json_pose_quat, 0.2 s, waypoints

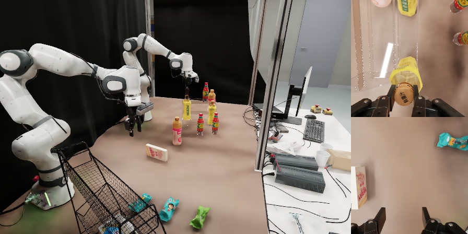R 304 -237 271, 0 -1 -100, -25 -97 1, 60. L 407 521 254, 2 0 -100, 28 -96 1, 31. Camera 810 -1182 805, -26 88 -39, 96 28 0
{"right": {"position": [0.304, -0.237, 0.271], "rotation": [0.003, 0.992, -0.124, -0.002], "gripper": 0.060}, "left": {"position": [0.407, 0.521, 0.254], "rotation": [0.003, 0.990, 0.140, 0.011], "gripper": 0.031}}

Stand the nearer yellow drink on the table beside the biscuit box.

{"left": {"position": [0.406, 0.515, 0.277], "rotation": [0.002, 0.990, 0.140, 0.004], "gripper": 0.000}}
